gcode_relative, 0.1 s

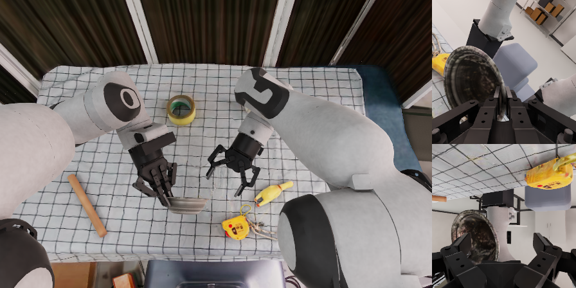R 421 -28 142, -81 48 -33, -50 -87 -3, 85. L 365 113 194, -76 -41 -50, -64 61 47, 7. Camera 222 -25 866, 41 3 -91, 5 -100 -1

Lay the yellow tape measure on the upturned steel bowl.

T1 G91 G1 X-4.3 Y-2.8 Z-1.6 A-3.4 B-2.3 C-0.9 S84.9
T2 G91 G1 X-4.3 Y1.4 Z-2.0 A1.3 B2.4 C2.6 S0.0
